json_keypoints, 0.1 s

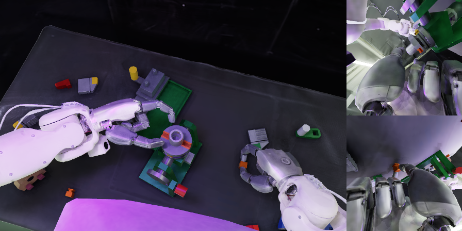R 415 -132 19, 5 50 -86, -99 11 0, 11, tips -40 -84 195, -38 -103 196, -21 -75 99, -2 -79 92, 15 -87 82. L 401 76 185, -19 -95 -27, 98 -20 0, 45, tips -51 70 199, -49 125 200, -20 75 102, 0 77 96, 19 83 84. Camera 187 3 796, 38 9 -92, 24 -97 0
{"right": {"points": [409.0, -192.7, 122.0, 431.0, -134.1, 18.5, 399.7, -130.7, 18.6], "thumb": [-40.0, -84.0, 194.5], "index": [-38.2, -102.8, 196.0], "middle": [-21.0, -75.3, 98.9], "ring": [-2.2, -78.8, 92.5], "little": [14.8, -87.0, 81.6]}, "left": {"points": [423.1, 189.3, 217.0, 432.5, 69.5, 185.2, 368.6, 82.2, 185.1], "thumb": [-50.6, 70.5, 199.4], "index": [-48.8, 125.3, 200.4], "middle": [-19.7, 74.7, 102.0], "ring": [0.4, 76.6, 95.6], "little": [18.7, 83.1, 84.4]}}

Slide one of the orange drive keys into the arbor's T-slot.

{"right": {"points": [407.9, -208.2, 154.2, 425.6, -149.4, 50.6, 405.8, -146.7, 50.7], "thumb": [-40.2, -83.6, 194.8], "index": [-38.0, -102.3, 195.7], "little": [14.7, -87.1, 81.6]}, "left": {"points": [423.2, 189.3, 217.0, 433.6, 69.2, 185.2, 367.5, 82.4, 185.2], "thumb": [-50.5, 70.7, 199.4], "index": [-48.7, 125.0, 200.3], "middle": [-19.8, 74.8, 101.9], "ring": [0.3, 76.7, 95.5]}}
